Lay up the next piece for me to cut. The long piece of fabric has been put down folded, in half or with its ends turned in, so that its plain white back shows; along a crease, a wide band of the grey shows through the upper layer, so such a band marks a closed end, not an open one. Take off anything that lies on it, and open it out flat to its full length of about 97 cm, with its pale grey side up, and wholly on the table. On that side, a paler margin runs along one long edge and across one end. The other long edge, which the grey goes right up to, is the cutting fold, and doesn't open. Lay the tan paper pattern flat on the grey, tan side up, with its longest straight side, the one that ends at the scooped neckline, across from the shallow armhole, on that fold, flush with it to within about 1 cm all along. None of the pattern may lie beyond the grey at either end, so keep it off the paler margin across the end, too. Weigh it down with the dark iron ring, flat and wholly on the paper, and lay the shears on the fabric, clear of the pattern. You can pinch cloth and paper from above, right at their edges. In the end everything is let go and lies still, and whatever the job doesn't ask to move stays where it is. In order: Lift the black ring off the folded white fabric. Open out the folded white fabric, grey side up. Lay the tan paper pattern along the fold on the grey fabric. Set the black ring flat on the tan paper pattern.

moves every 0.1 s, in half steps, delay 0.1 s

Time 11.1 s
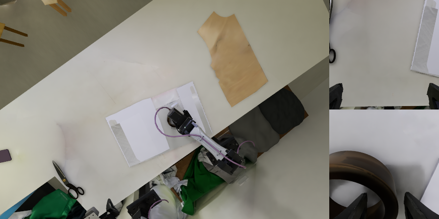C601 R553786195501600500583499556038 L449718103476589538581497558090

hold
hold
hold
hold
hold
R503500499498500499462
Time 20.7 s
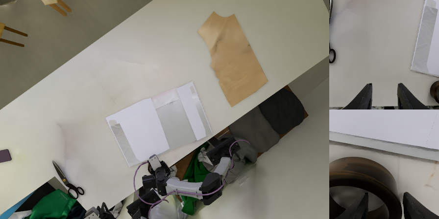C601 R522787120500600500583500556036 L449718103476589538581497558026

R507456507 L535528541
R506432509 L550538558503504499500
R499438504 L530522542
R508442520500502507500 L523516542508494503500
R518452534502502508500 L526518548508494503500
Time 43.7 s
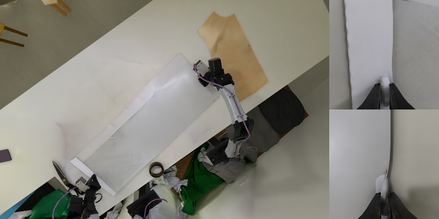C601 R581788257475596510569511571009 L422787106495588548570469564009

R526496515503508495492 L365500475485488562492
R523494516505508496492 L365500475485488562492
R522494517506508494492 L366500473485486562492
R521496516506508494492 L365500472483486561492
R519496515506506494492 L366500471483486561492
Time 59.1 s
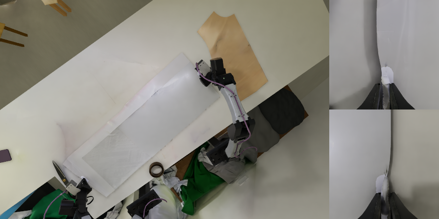C601 R584788258476597509572512569009 L407787100484591538569482570009

hold
hold
hold
hold
L504502498
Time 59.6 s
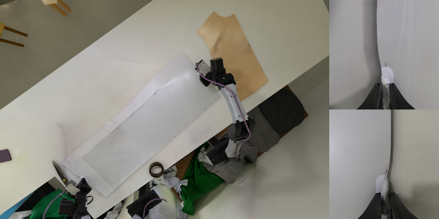C601 R584788257476597509572512569009 L406787100484591539570482570009

L504502498
R501500503500500500516 L504502498498500499516
R501500503500500500516 L504502498498500499516
R501500503500500500513 L504502498498498499513
L511504495499496494500
L512506493497494493500
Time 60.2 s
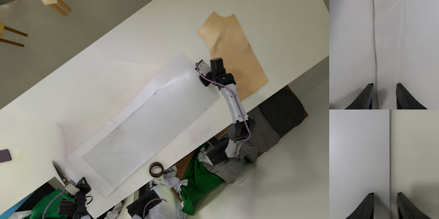C601 R584788258477597509572511569024 L405787101483590540572484568024

L512506493497494493500
R501458498 L504468493494498494500
R505418496498502499500 L497432493492500494500
R529414481491506492500 L476422493488506497500
R556424463486510486500 L464428493483512501500
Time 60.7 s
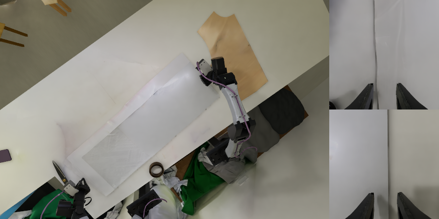C601 R584783259477597510572510568024 L404782101485591538571483568024

R564452451479510484500 L473454487482516498500
R576482440474512478500 L477490480477520492500
R579498440472514477500 L479516477470522487500
R573500441475512476500 L476518474472520488500
R577500438475514476500 L470512473471522490500
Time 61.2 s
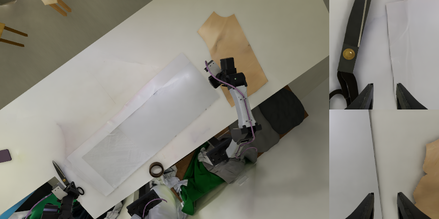C601 R597775254487599503578508563024 L393773102485594532578491562024

R578500437476514474500 L470508473472522491500
R574502439477514477500 L469510474474522492500
R553502449481512482500 L489514473479516491500
R544502455484510484500 L498516474481514489500
R538502458484508484500 L497512476483512489500
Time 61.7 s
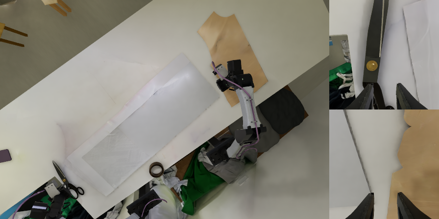C601 R610774247498600494583505556024 L385773100489597521585498553024

R538502458486508486500 L489508481486512493500
R534500460486508486500 L492510483487510491500
R532500463486508488500 L499512480487508491500
R527500467488508489500 L499512483488508492500
R522500467488506492500 L502512482488506492500
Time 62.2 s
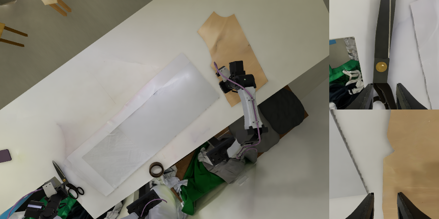C601 R615775244505599490585501553024 L381773100491598516588500548024

R523500465487506491500 L499510483490506493500
R523500465487506491500 L498510484490506493500
R518500469488506492500 L501510484491506492500
R513500470490504493500 L506512484493504493500
R508500474491504496500 L510512485493502493500
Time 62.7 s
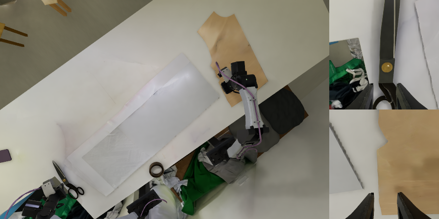C601 R618775242507599488586500552024 L379773099492599514590501545024

R505498474491504496500 L510512485494500494500
R504498476492504497500 L509512487494500494500
R504498476492504497500 L508510488496500495500
R503498481492502497500 L508510488496500495500
R502498487 L506510492
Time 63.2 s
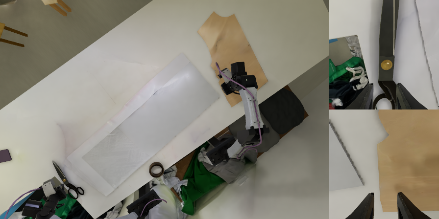C601 R619775240508599486586500551024 L379774098494599512590500544024

R501500491 L503510495
L504508498
L503504499
hold
hold
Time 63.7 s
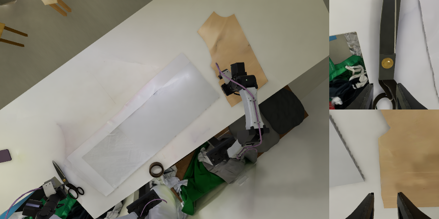C601 R619774239509598483587501550024 L380775097495599511590500544024

hold
hold
hold
R498500499
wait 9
R496524502502502501508 L505522496500502500528
R494544501502502501508 L508542491500504500528
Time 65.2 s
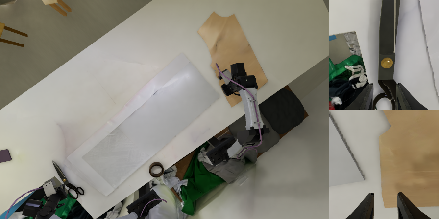C601 R619775238509598483587501550026 L380776097496599511590499544031

R496554499500502500505 L507546490502506501515
R497550505 L489524495503504509500
R498546511 L474506502506504516500
R497544508 L474498507506502516500
R497542505 L478492507506502513500
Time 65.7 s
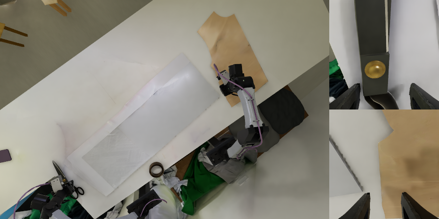C601 R619781238509598485587500549032 L384788094501600509591495542052

R497542501 L479488506506502513500
R498542499 L482490505505502511500
R498546496 L482496505505500511500
R498546496 L482502505505500511500
R498548496493500500500 L482506505505500511500
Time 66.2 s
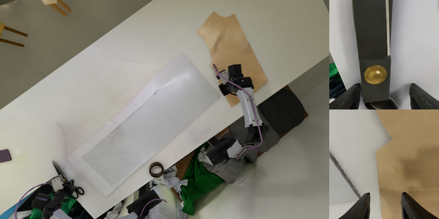C601 R619784239509599487587499549032 L384790094500600509591496542052

R499546494493500500500 L481508507504500508500
R497542493493500500500 L482506505504500508500
R498540492491500499500 L482506505504500508500
R498536492491500499500 L482506505504500508500
R498534492491500499500 L482506505503500507500
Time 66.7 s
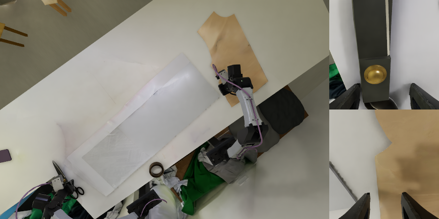C601 R619785239508599488587499549032 L384790094499600510591497542052

R498534492491500499500 L482506505503500507500
R498530492493500500500 L482506505503500507500
R498518496 L482506505503500507500
R498506499 L482506505503500507500
L484506506503500507500
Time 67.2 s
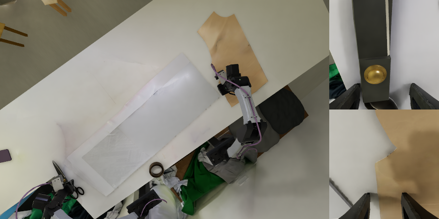C601 R619789238509598485587500549032 L384790094499600510591497542052

L482506505503500507500
L493506503
L507506500
L513506499500500493500
L513506499500500493500
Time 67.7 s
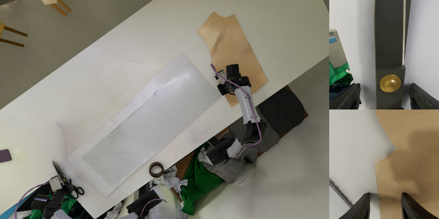C601 R619789238509598485587500549032 L380790095493599512591502542052

L513506499500500493500
L510506499
L510506499
L509504501
L509504501
L509504501
L509504501
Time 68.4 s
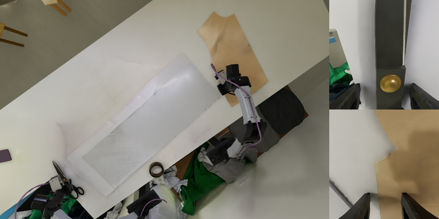C601 R619789238509598485587500549032 L380790095494599512591501542052

L507504500
L507504500
R498502499498500499468 L506500499499500497460
R498502499498500499468 L506496499498500499460
R497502498498500503487 L507496500499500497467
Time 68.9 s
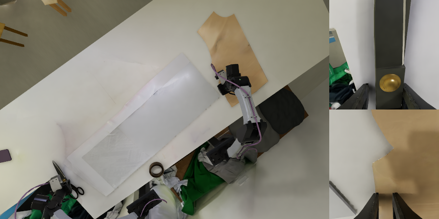C601 R619789238510598485587499549011 L380790095494599512591500542030

R497502498499500502493 L504496501498500499476
R497502498499500502493 L504496498498500499476
R497502498499500502493 L504496498498500499476
L502496497
L502496497
L502496497
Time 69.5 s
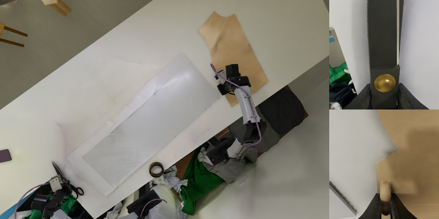C601 R619789238510598485587499550008 L381790095495599512591500542025

L501496498
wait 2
L499498497
L499498497
hold
R468462491499510502493 L503466499
R440426482499518502493 L506436502
R417414476499526502493 L514424504
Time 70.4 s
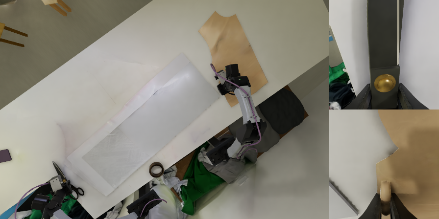C601 R617789238509598483588500548008 L383790094498599511591497542025

R415410479503528499493 L506414516503502509490
R428412481505532496493 L499408526505502518490
R462422489507528493493 L488408528509502523490
R461430493510530492493 L495406533509502526490
R452436492512532493493 L506410535509502526490
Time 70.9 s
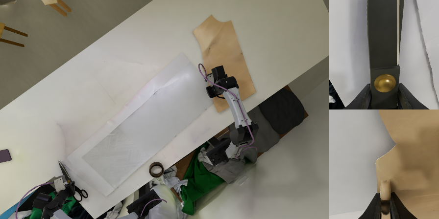C601 R599783232504597477593504536008 L390786095506600507591491540025

R436440491513534494493 L516416537511502524490
R446442495513528494493 L502422537509500526490
R443442498515528496493 L499428540511500527490
R442444500515532496493 L501434542513500528490
R433446496513536494493 L514438540511500527490
